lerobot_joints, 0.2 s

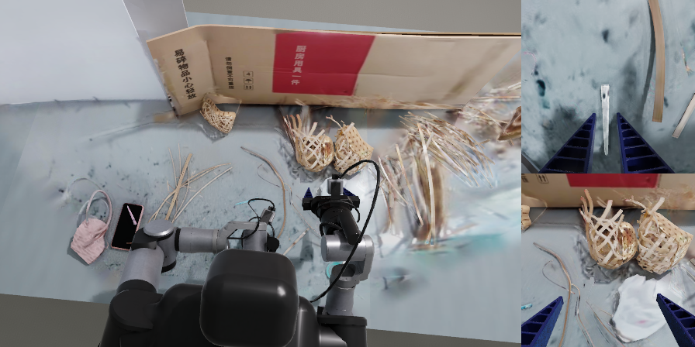R joints -10 -8 -7 -138 -15 87 -92, 438 -221 218, 80 12 -59, 14 -99 -1, 103. L joints -54 19 -71 -99 34 87 20, 291 -33 17, 24 -8 -97, -30 -95 0, 25. Camera 42 -37 1324, 36 2 -93, 9 -100 1
{"right_j1.pos": -10.3, "right_j2.pos": -7.6, "right_j3.pos": -6.9, "right_j4.pos": -138.1, "right_j5.pos": -15.0, "right_j6.pos": 86.8, "right_j7.pos": -91.9, "right_grip.pos": 100, "left_j1.pos": -54.0, "left_j2.pos": 19.0, "left_j3.pos": -70.5, "left_j4.pos": -98.7, "left_j5.pos": 34.0, "left_j6.pos": 87.0, "left_j7.pos": 20.2, "left_grip.pos": 24}

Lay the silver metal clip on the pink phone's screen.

{"right_j1.pos": -10.3, "right_j2.pos": -7.6, "right_j3.pos": -6.9, "right_j4.pos": -138.1, "right_j5.pos": -15.0, "right_j6.pos": 86.8, "right_j7.pos": -91.9, "right_grip.pos": 100, "left_j1.pos": -53.5, "left_j2.pos": 18.9, "left_j3.pos": -70.9, "left_j4.pos": -98.3, "left_j5.pos": 33.4, "left_j6.pos": 86.5, "left_j7.pos": 19.7, "left_grip.pos": 15}
